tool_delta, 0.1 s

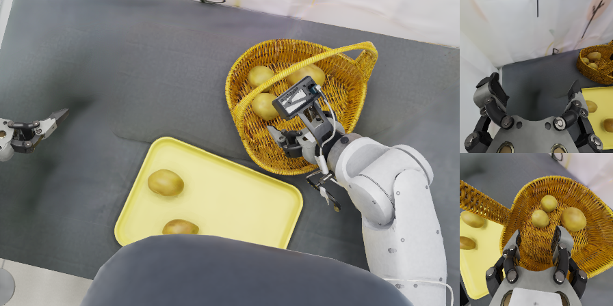R 97 935 218, -53 66 54, 77 11 62, 65. L -299 804 233, 44 28 85, 89 0 -46, 121. Camera 1034, 0 99 17, 100 0 0

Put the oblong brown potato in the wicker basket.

R494501488500500498499
